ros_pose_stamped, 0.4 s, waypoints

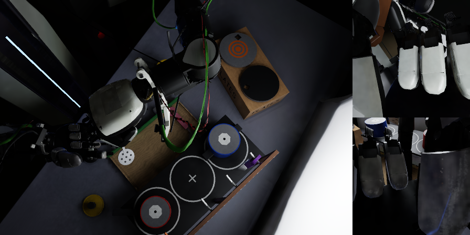R 340 -111 225, 87 -33 37, -48 -71 51, 31, tips 45 99 69, 47 43 74, 22 74 7, 36 73 -8, 46 74 -26. L 352 -28 236, -53 -1 -85, -41 -87 27, 14, tips 47 -88 63, 46 -47 67, 24 -71 8, 36 -69 -6, 50 -67 -21. Camera 542 -80 833, -16 23 -96, 82 58 0
right_pose: {position: {x: 0.3401, y: -0.1111, z: 0.2255}, orientation: {x: 0.559, y: 0.064, z: 0.737, w: 0.376}}
right_gripper: {position: 0.0313}
right_thumb: {thumb_x: 0.0449, thumb_y: 0.0989, thumb_z: 0.0686}
right_index: {index_x: 0.0471, index_y: 0.0429, index_z: 0.0742}
right_middle: {middle_x: 0.0222, middle_y: 0.0745, middle_z: 0.0071}
right_ring: {ring_x: 0.0358, ring_y: 0.0733, ring_z: -0.0081}
right_little: {little_x: 0.0456, little_y: 0.0738, little_z: -0.0256}
left_pose: {position: {x: 0.3523, y: -0.0284, z: 0.2362}, orientation: {x: 0.930, y: -0.240, z: -0.267, w: 0.076}}
left_gripper: {position: 0.0139}
left_thumb: {thumb_x: 0.0468, thumb_y: -0.0880, thumb_z: 0.0634}
left_index: {index_x: 0.0462, index_y: -0.0471, index_z: 0.0669}
left_middle: {middle_x: 0.0238, middle_y: -0.0709, middle_z: 0.0078}
left_ring: {ring_x: 0.0364, ring_y: -0.0694, ring_z: -0.0061}
left_little: {little_x: 0.0498, little_y: -0.0667, little_z: -0.0209}

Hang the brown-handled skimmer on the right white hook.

right_pose: {position: {x: 0.3352, y: -0.0800, z: 0.2310}, orientation: {x: 0.585, y: 0.025, z: 0.743, w: 0.323}}
right_gripper: {position: 0.0283}
right_thumb: {thumb_x: 0.0448, thumb_y: 0.0995, thumb_z: 0.0688}
right_index: {index_x: 0.0471, index_y: 0.0423, index_z: 0.0744}
left_pose: {position: {x: 0.3466, y: -0.0474, z: 0.2663}, orientation: {x: 0.913, y: -0.264, z: -0.296, w: 0.093}}
left_gripper: {position: 0.0000}
left_thumb: {thumb_x: 0.0468, thumb_y: -0.0882, thumb_z: 0.0634}
